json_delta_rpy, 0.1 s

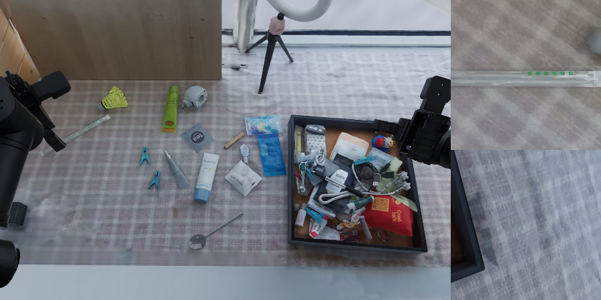R 570 -465 92, 52 -19 -83, -35 -94 0, 76. L 574 453 48, 10 9 -99, -80 -58 -13, 60. Camera 155 3 863, 42 -2 -91, -1 -100 2

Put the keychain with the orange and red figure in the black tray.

{"right": {"position": {"x": -2.7, "y": 0.1, "z": 4.0}, "grip": 0.71}, "left": {"position": {"x": -1.5, "y": -1.6, "z": 4.2}, "grip": 0.56}}
